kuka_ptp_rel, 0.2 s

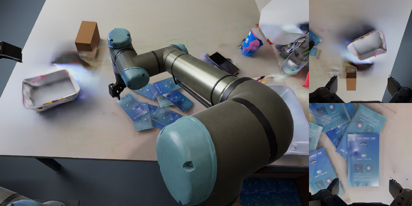R joints 116 -64 94 -120 -92 -14, 504 82 87, -1 -2 -100, -65 76 -1, 88. L joints 73 -127 111 -103 -81 -14, 373 374 431, 50 2 -87, -1 100 1, 88. Camera 5 -3 858, 51 -4 -86, 2 -100 6

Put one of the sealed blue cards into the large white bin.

R: PTP_REL {A1 -0.11, A2 -0.20, A3 0.44, A4 -0.33, A5 -0.02, A6 -0.05}
